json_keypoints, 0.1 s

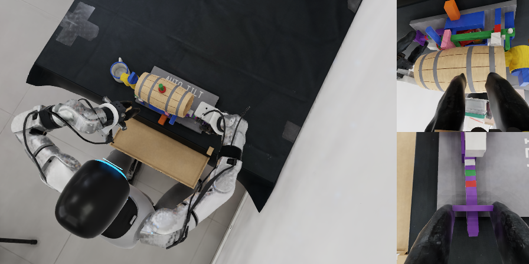R 339 -71 35, -3 57 -82, 100 5 0, 34. L 242 120 161, 61 -27 -75, 25 96 -15, 21. Camera 101 -177 1220, 16 9 -98, 49 -87 0
{"right": {"points": [342.5, -138.7, 134.2, 312.0, -72.0, 35.5, 365.9, -69.4, 35.3]}, "left": {"points": [169.2, 152.1, 250.5, 247.2, 139.3, 157.8, 237.0, 99.7, 163.9]}}

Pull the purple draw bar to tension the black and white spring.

{"right": {"points": [345.1, -159.0, 141.2, 333.8, -93.9, 40.6, 353.8, -93.5, 40.6]}, "left": {"points": [169.2, 151.9, 250.4, 247.3, 139.3, 157.8, 237.0, 99.7, 163.8]}}
